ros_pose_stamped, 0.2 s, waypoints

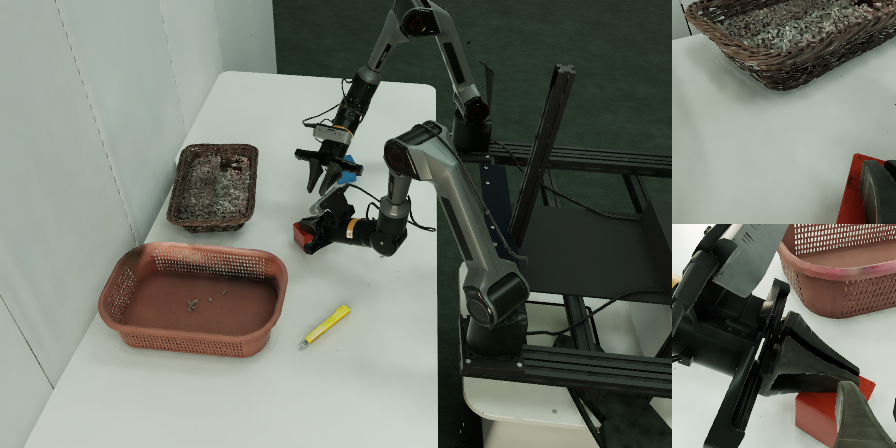R 347 -46 118, 29 87 -40, 95 -32 -2, 22. L 366 14 60, 82 -45 -36, -49 -87 -1, 3. Camera 215 966 968, 6 -73 -69, -100 -9 1
right_pose: {position: {x: 0.3472, y: -0.0456, z: 0.1180}, orientation: {x: -0.682, y: -0.484, z: -0.441, w: 0.325}}
right_gripper: {position: 0.0221}
left_pose: {position: {x: 0.3657, y: 0.0140, z: 0.0602}, orientation: {x: 0.797, y: -0.210, z: 0.549, w: 0.137}}
left_gripper: {position: 0.0033}

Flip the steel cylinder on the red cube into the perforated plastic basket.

right_pose: {position: {x: 0.3446, y: -0.0484, z: 0.1191}, orientation: {x: -0.699, y: -0.474, z: -0.439, w: 0.305}}
right_gripper: {position: 0.0231}
left_pose: {position: {x: 0.3680, y: 0.0159, z: 0.0726}, orientation: {x: 0.784, y: -0.233, z: 0.560, w: 0.130}}
left_gripper: {position: 0.0000}
